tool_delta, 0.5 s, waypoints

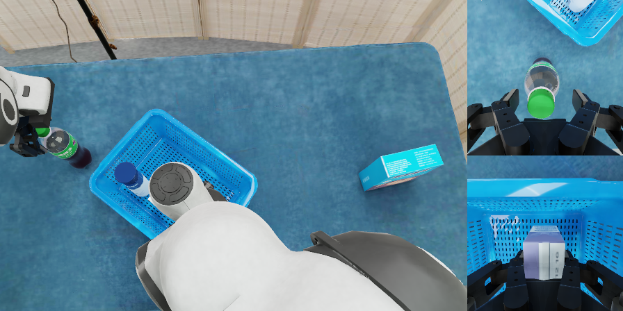R -90 876 129, 2 100 1, -60 2 -80, 37. L -416 753 283, -2 100 -3, 4 -3 -100, 69. Camera 974, 0 96 30, 100 0 0

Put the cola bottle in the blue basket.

R494501536497499500464 L502496498503502500460
